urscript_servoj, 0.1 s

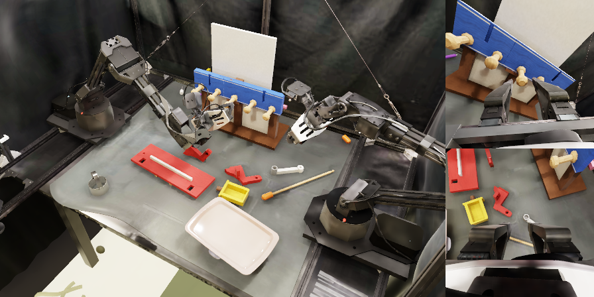R joints -17 -55 52 -1 58 0, 64 -266 214, 18 55 -82, 96 -28 2, 24. L joints -6 38 1 86 95 -165, 170 3 157, 100 -1 0, 0 -81 58, 39. Camera -682 -461 855, 64 36 -68, 49 -87 0
servoj([-0.2952, -0.9597, 0.9016, -0.0133, 1.0073, -0.0021]) # right
rq_move(154) # right
servoj([-0.1106, 0.6632, 0.0210, 1.5032, 1.6550, -2.8773]) # left
rq_move(91) # left

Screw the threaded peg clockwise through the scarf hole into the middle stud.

rq_move(150) # right
servoj([-0.0968, 0.6619, 0.0259, 1.5120, 1.6471, -2.8804]) # left
rq_move(88) # left
